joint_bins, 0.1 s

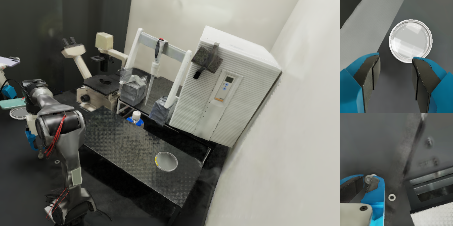R joints 68 95 -79 -2 61 136, 159 63 69, 8 16 -98, 91 -42 1, 16. L joints 22 67 -64 3 69 132, 250 382 97, 27 13 -95, 39 -92 -1, 44. Camera -242 -525 782, 82 19 -54, 38 -88 27

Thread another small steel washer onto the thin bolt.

128 128 128 128 129 127 3 128 128 128 128 128 128 71
